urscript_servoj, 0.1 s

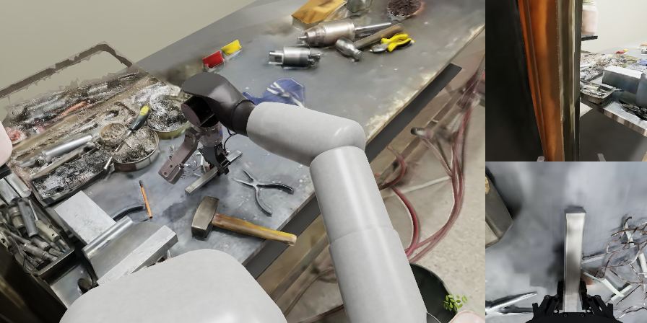R joints 100 19 -131 -45 27 0 66, 603 -242 16, 14 -10 -99, 93 35 10, 20. L joints 64 23 -67 -120 -51 12 -56, 250 436 131, 89 -35 -28, -37 -93 1, 71. Camera -43 -10 795, 61 -29 -74, -44 -90 -1
servoj([1.7437, 0.3339, -2.2854, -0.7829, 0.4714, 0.0007, 1.1523]) # right
rq_move(181) # right
servoj([1.1220, 0.4043, -1.1779, -2.0902, -0.8917, 0.2112, -0.9817]) # left
rq_move(0) # left

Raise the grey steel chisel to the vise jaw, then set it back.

servoj([1.7385, 0.3325, -2.2836, -0.7736, 0.4732, -0.0070, 1.1597]) # right
rq_move(127) # right
